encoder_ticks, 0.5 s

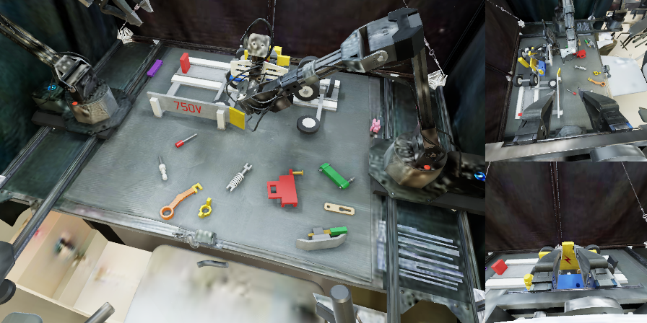R joints 5 28 8 -87 95 128, 179 -35 204, 100 -1 1, -1 -100 -1, 22. L joints 1 -46 24 1 65 0, 9 213 367, 1 -74 -68, -100 -1 -1, 46. Camera -563 -161 708, 57 15 -81, 25 -97 -1
2101,2363,2144,1060,3129,3504,22,2061,1522,2316,2054,2786,2044,46

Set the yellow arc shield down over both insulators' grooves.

2095,2342,2155,1087,3109,3498,10,2045,1542,2323,2050,2789,2045,45
